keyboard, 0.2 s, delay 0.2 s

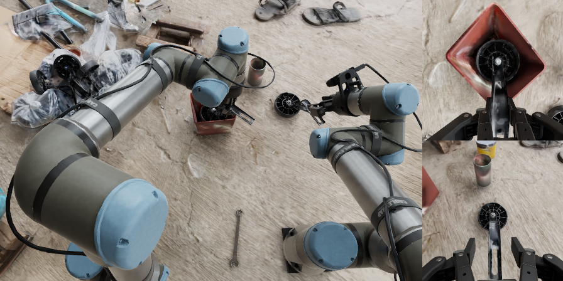R 346 814 495, -28 83 49, 86 -1 51, 57. L 53 830 488, 1 100 0, 56 -1 83, 26. Camera 999, -1 91 41, 100 1 0

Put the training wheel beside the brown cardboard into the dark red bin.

R> x1 L> f1 x26
